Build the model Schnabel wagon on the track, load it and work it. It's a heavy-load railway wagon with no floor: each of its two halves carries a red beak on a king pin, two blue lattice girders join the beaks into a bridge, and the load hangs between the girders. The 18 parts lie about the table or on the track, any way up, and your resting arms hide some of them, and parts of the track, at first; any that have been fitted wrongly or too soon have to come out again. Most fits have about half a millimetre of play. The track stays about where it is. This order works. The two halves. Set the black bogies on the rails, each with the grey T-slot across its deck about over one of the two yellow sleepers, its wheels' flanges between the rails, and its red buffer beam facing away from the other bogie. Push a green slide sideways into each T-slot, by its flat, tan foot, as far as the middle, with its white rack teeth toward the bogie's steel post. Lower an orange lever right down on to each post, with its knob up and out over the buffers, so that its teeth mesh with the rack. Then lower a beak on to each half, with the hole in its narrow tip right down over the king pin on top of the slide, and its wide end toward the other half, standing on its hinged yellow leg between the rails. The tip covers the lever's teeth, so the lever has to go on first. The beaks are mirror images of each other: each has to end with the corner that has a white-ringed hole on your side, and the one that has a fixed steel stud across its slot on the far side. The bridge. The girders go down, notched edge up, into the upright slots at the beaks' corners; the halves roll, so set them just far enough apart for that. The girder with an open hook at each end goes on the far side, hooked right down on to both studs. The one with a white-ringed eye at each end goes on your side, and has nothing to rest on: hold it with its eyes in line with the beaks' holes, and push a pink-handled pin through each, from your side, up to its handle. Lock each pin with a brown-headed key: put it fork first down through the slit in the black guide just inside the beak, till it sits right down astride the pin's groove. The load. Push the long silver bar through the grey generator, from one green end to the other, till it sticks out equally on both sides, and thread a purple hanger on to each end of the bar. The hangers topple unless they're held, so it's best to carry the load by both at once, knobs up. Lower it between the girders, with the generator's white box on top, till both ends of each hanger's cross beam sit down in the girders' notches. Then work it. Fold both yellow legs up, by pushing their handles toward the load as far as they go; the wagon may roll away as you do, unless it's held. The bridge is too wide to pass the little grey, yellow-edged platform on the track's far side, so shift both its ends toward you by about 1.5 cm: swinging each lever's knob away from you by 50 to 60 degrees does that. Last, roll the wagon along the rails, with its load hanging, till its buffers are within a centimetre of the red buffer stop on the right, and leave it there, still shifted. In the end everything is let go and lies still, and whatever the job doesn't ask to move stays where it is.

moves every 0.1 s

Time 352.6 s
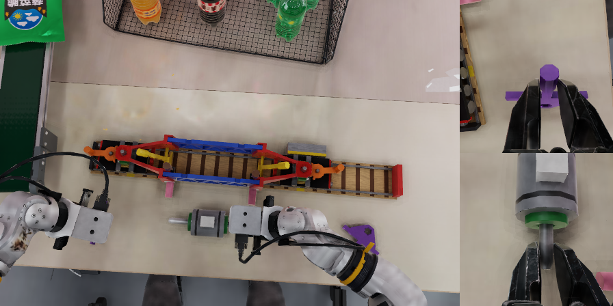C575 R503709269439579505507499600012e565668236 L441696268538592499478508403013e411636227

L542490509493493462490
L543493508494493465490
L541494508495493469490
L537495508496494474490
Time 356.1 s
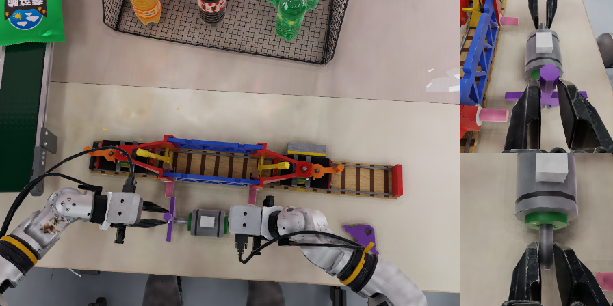C575 R503709269439579505507499600012e565668236 L471694271587550495493502400013e412651236

hold
hold
hold
L503500501
L506500500499500500490
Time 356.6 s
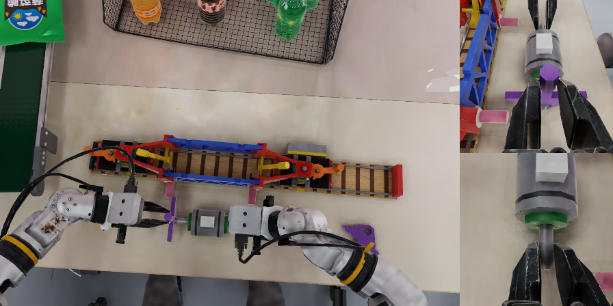C575 R503709269439579505507499600012e565668237 L472694271587550495493502400013e412651236

L508500500
L508500500
L506500500
L506500500
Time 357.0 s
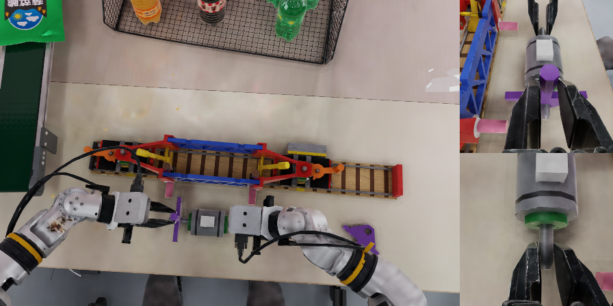C575 R503709270439579505507499600011e565668237 L475694271587550494493501400013e413652237

L507500500
L505500500
L502500500500496500490
L500500500500491500490
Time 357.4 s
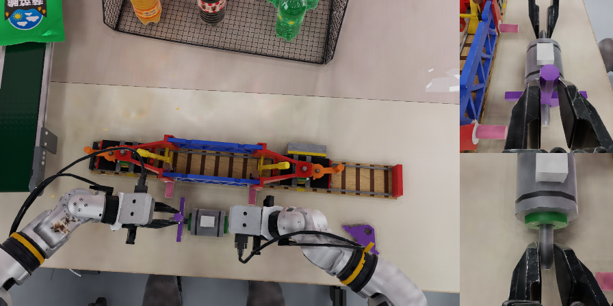C575 R503709270439579505507499600011e565668237 L476694271587550496495502400013e413651237

L500500500500488499490
L500500501499487499490
L500500500499491499490
L500500500499495500490
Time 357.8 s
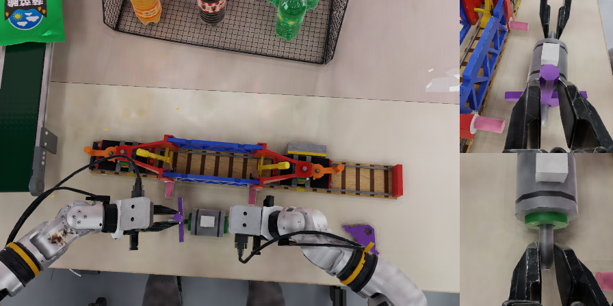C575 R503709270440579505507499600011e565668237 L476694271587549506506502400013e411649235

hold
hold
hold
R500500500500500500517
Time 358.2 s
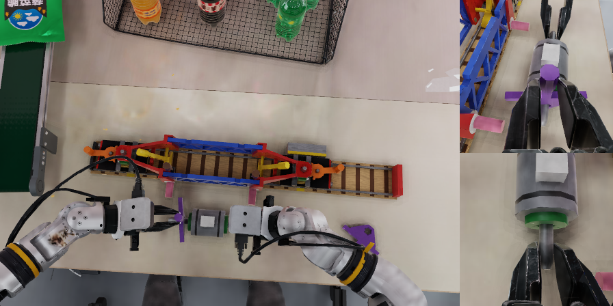C575 R503709270440579505507499600011e565668236 L476694271587549507508501400013e411649235

R500500500500500500517
R500499501501500500513
R499497504
R499497503
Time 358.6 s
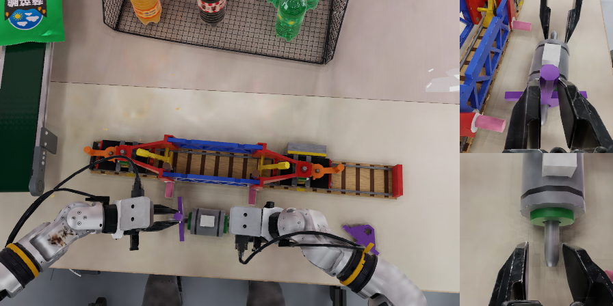C575 R503710268440580503507501600027e565668236 L476694272587549508509501400013e411649234

R499497503
R499497502
R505490502
R510482501
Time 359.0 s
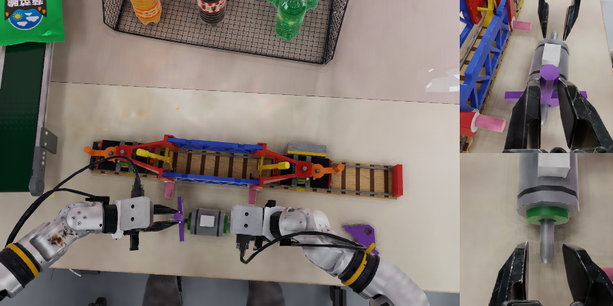C575 R504708270441580506507498600027e566667236 L476694272587549508509501400013e411649234

R513477499
R510475497
R506483497
R502492498
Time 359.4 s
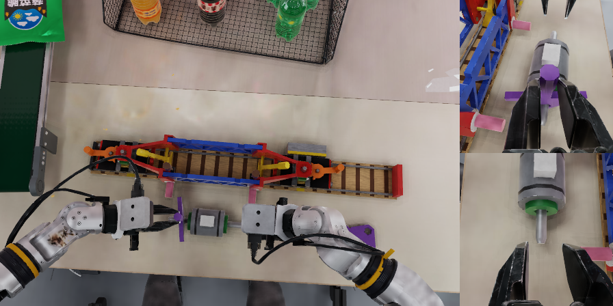C575 R508702270440580506507497600027e568662234 L476694271587549508509501400013e411649234

R499498498
hold
hold
R508500496500496496500
R516500494502492492500
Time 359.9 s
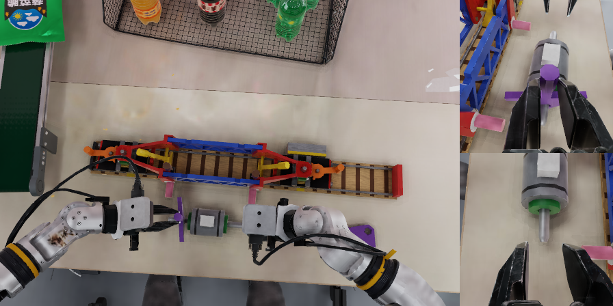C575 R509701269442581504505498600027e569660234 L476694271587549508509501400013e411649234

R527499492505487487500
R532499489507483485500
R540496487509479481500
R544494484509476479500
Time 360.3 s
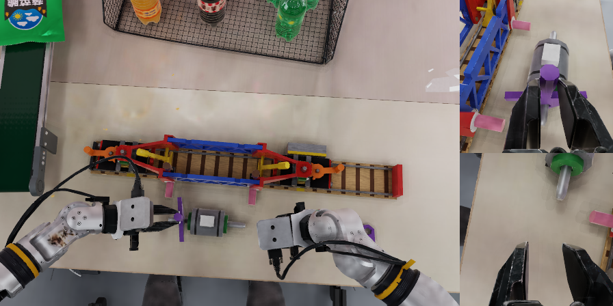C575 R522700265459591501484492598027e572650229 L476694271587549508509501400013e411649234

R546494483510474477500
R546494484510473478500
R547497485510473478500
R547500486510473478500
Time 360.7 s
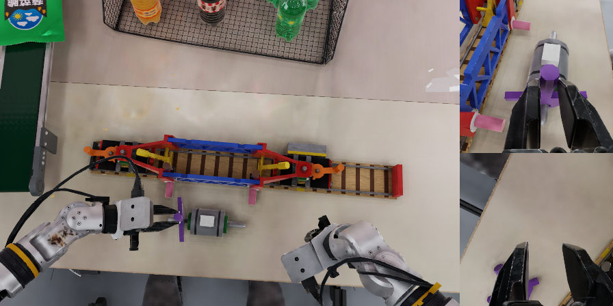C575 R540697258487599503452491587027e572634221 L476694271587549508509501400013e411649234

R543505489509476480500
R539511488507478482500
R533515490505482486500
R531517491504486487500
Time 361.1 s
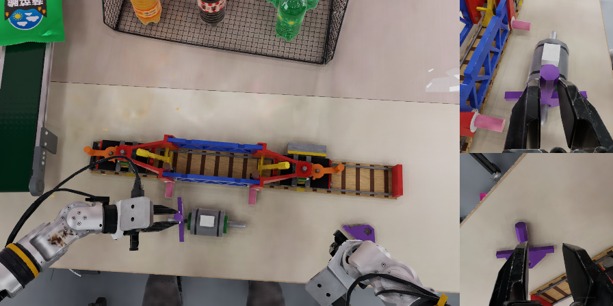C575 R552700256506599512430495571027e567624218 L476694271587549508509501400013e411649234

R524515493503490491500
R521512494502493492500
R515508496501497495500
R509505497500500497500
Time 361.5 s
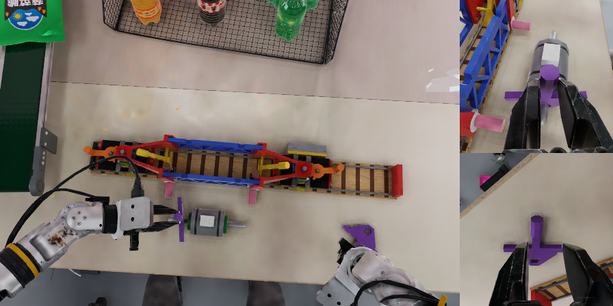C575 R557703255512598517424498565027e567623218 L476694271587549508509501400013e411649234

R506503497
R505503496
R505503496
R505503496
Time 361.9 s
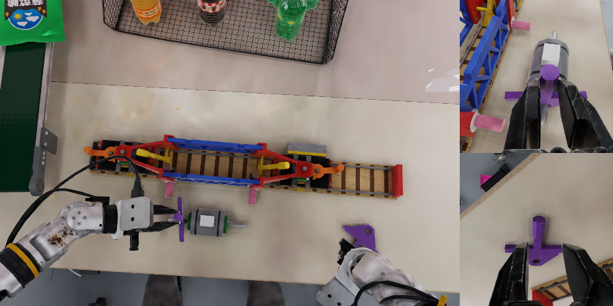C575 R557703254512598517424498565027e567623218 L476694271587549508509501400013e411649234

R504502498
R503501498
R502500499
hold
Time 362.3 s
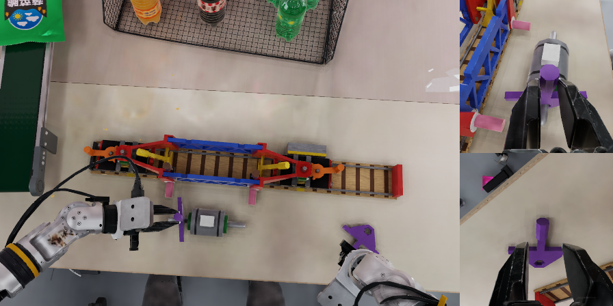C575 R558704253513598516424499565027e567624218 L476694271587549508509501400013e411649234

hold
hold
R502513502
R503523504500500499500
R504522505
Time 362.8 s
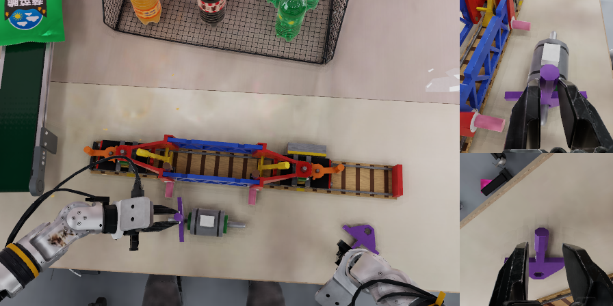C575 R557709254511598515424499566027e570629219 L476694271587549508509501400013e411649234

R505513505501500497500
R505508504
R503508503
R502508502
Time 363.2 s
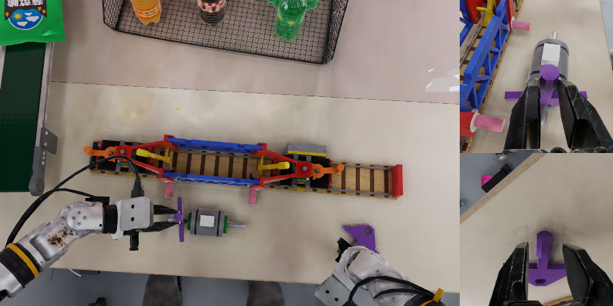C575 R559713255514598516425500566027e572633219 L476694271587549508509501400013e411649234

R501505501
R500502501
R500500501500500500473
R499500501500499500473
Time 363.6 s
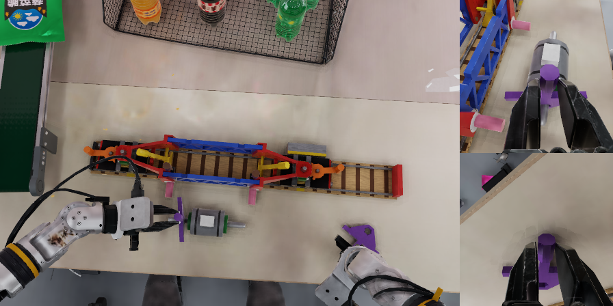C575 R560714255514598516425500566014e572635220 L476694271587549508509501400013e411649234

R499500501500499500486
R498500500500499500488
R498500501500500501488
R498500501500500501488
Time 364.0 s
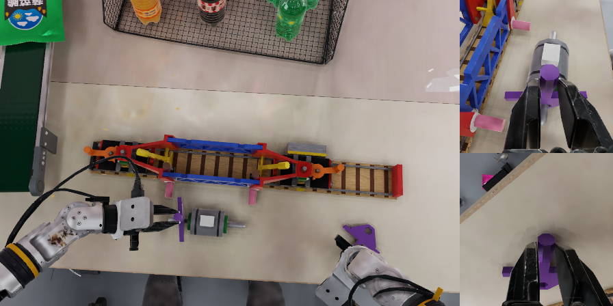C575 R560714255514598516425501566013e572634219 L476694271587549508509501400013e411649234

R499487501
R499475500
R498478500
R493491499
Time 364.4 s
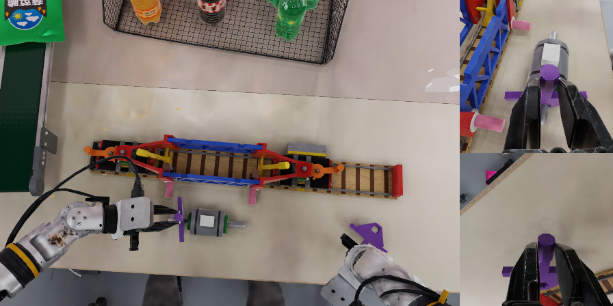C575 R561707255516598516424502566013e570628219 L476694271587549508509501400013e411649234

R495499500
R498499500
hold
hold
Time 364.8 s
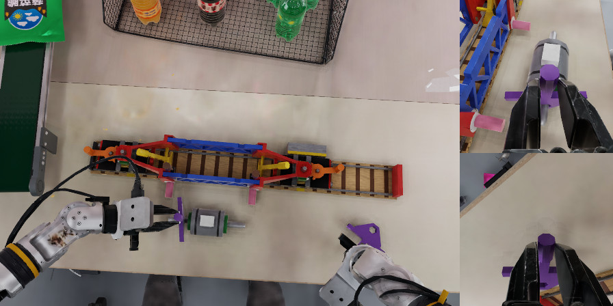C575 R560707255514598515424501565013e570628219 L476694271587549508509501400013e411649234

hold
hold
hold
R494496502498502504490
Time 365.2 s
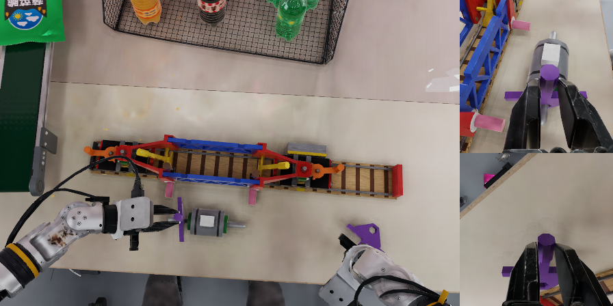C575 R559707255514598515425500566013e570628219 L476694271587549508509501400013e411649234

R488492503496505509490
R482488504493508516490
R479486505491511521490
R474484506489514526490
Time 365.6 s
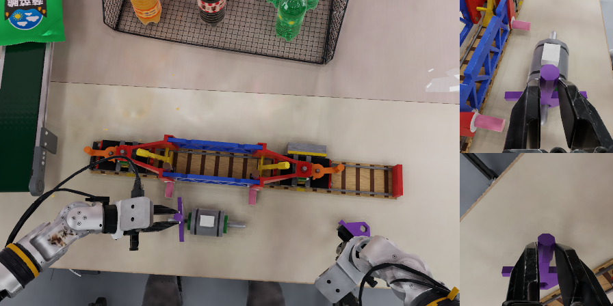C575 R554704257499600509430493571013e570629219 L476694271587549508509501400013e411649234

R471482507487515529490
R471481509487516531490
R472481510487516531490
R471482511487517532490
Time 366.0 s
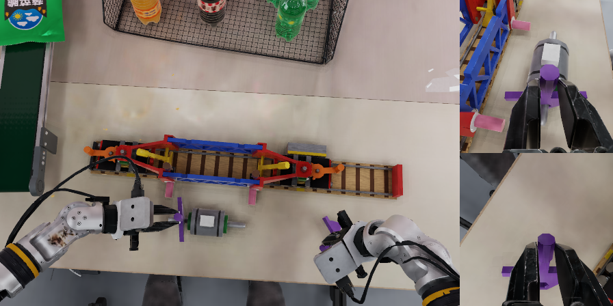C575 R543698259460592496452483586013e572636221 L476694271587549508509501400013e411649234

R471483511487517532490
R469485511487517531490
R468487511487517531490
R465489512486517531490
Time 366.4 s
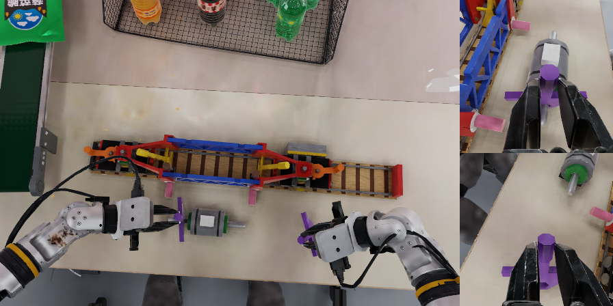C575 R531694263428569494477484596013e573645223 L476694271587549508509501400013e411649234

R462491512486517531490
R462494511487515528490
R463495510489514525490
R467497509491511521490
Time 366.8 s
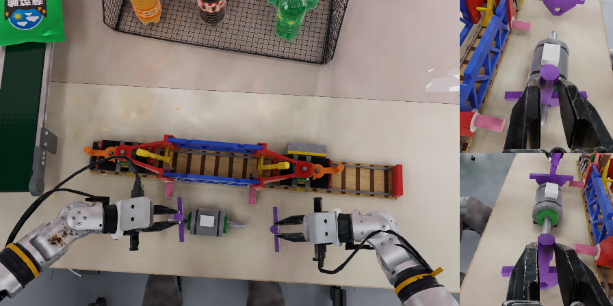C575 R518692267409541501498494600013e573655225 L476694271587549508509501400013e411649234

R470497506492509518490
R477498505494507513490
R482498503496505509490
R490498501498502505490
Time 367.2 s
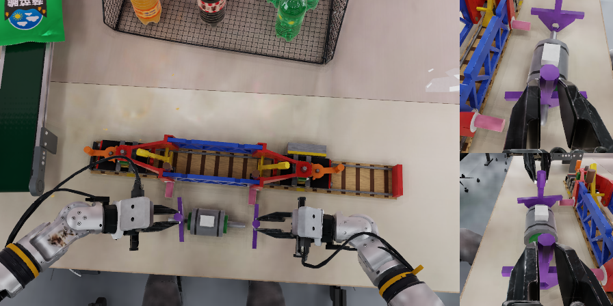C575 R511693269404528507507500600013e572660226 L476694271587549508509501400013e411649234

R494498500499500503490
R497498499
R497498499
R498497500
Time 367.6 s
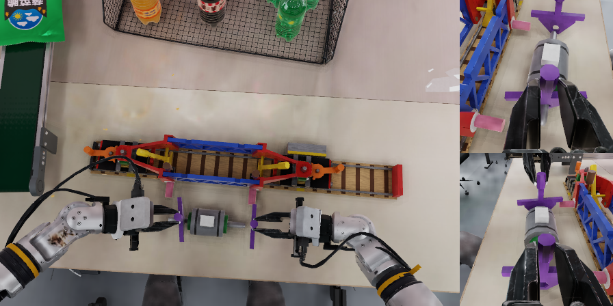C575 R510693269404528507507501600013e571661226 L476694271587549508509501400013e411649234

R498497500
R498497500
R499498500
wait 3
R499498501501501501490
R499498501
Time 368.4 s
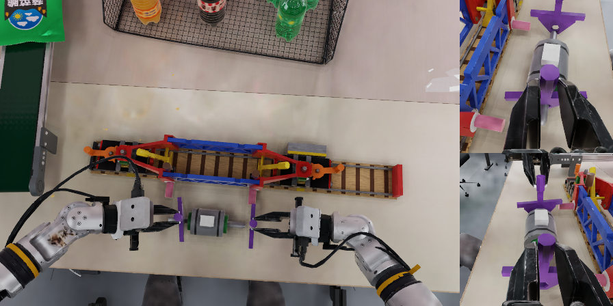C575 R510692269404527507507501600013e571661226 L476694271587549508509501400013e411649234

R499498500
hold
hold
hold
hold
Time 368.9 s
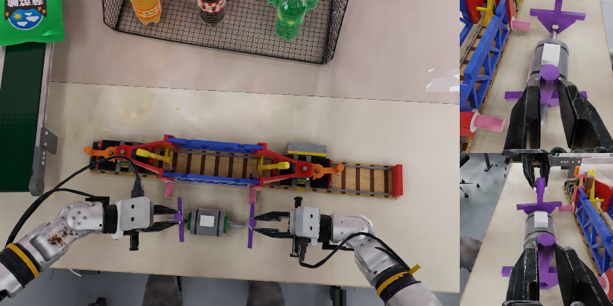C575 R509691269404526507508500600014e571661226 L476694271587549508509501400013e411649234

R498500500
R497500500
R495501500
R495501500
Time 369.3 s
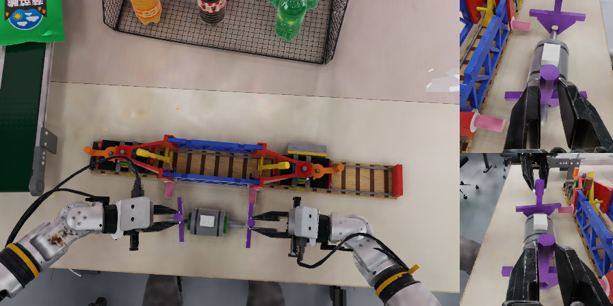C575 R509691269403525508508500600014e571661226 L476694271587549508509501400013e411649234

R494501500
R494502499
R494503499
R494503499
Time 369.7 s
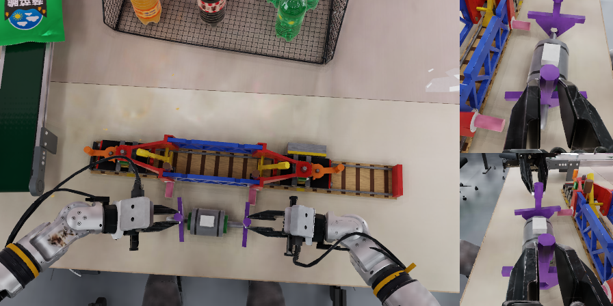C575 R507691269403524508509501600014e571662226 L476694271587549508509501400013e411649234

R496502499
R497502499
R498502499
R499502499
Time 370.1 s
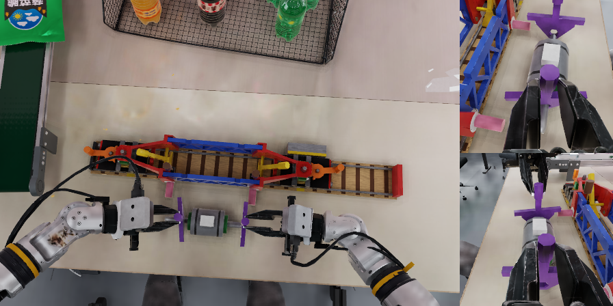C575 R506691269403525508509501600014e571662226 L476694271587549508509501400013e411649234

R499502499
R499502499
R499502499
hold
hold
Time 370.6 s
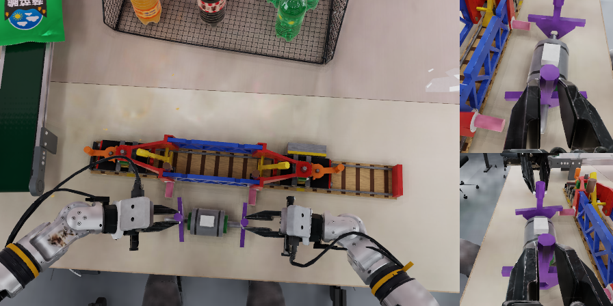C575 R506691269404525508508500600014e571662227 L476694271587549508509501400013e411649234

hold
hold
R497500500
R494500500
R494500500
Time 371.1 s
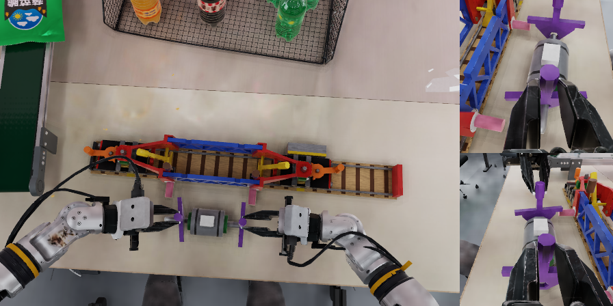C575 R505692269404526508508500600014e571663227 L476694271587549508509501400013e411649234

R494500500
R493500500
R495500500
R494500499
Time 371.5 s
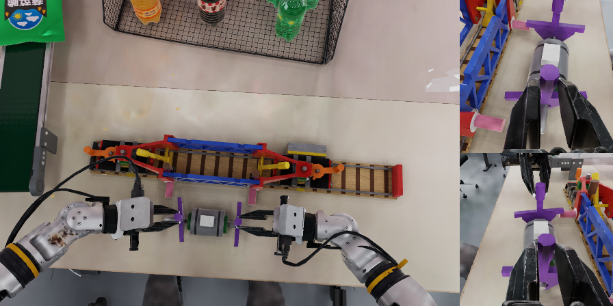C575 R503692270404526508508500600014e570663228 L476694271587550508509501400013e411649234

R493499500
R494499500
R497499500
hold
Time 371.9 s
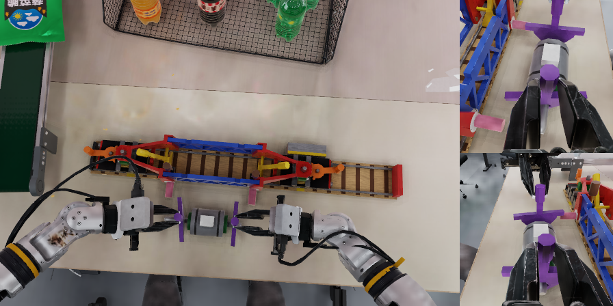C575 R501692270404526508508500600014e570664228 L476694271587550508509501400013e411649234

hold
hold
R499500499 L500500500500498500490
L500500500500495500490
R498501500 L501500500500496500490
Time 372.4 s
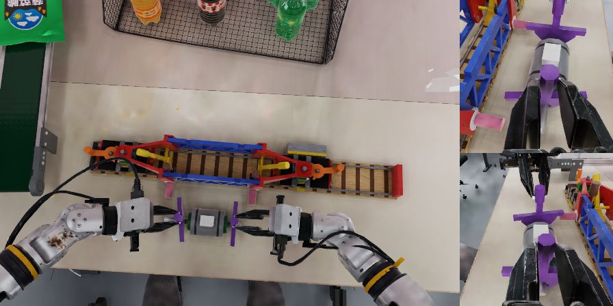C575 R501692270404526508508500600014e570664228 L476694271586550510511501401013e411649234

R496500500 L502500500
R495500500 L502500501
R495501499 L503500501
R496501499500505500490 L502499501500505499490
